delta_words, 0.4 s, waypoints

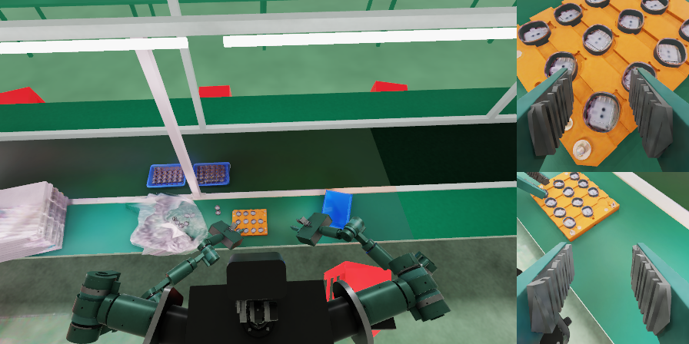R 174 1266 562, -56 69 46, 63 0 77, 39. L -110 1402 601, 46 68 57, 78 0 -63, 38. Camera 1440, 0 82 57, 100 1 0

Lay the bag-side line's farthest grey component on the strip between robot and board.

R right 0 tipaway 0 close 2 L left 11 up 24 away 12 ccw 1 close 1
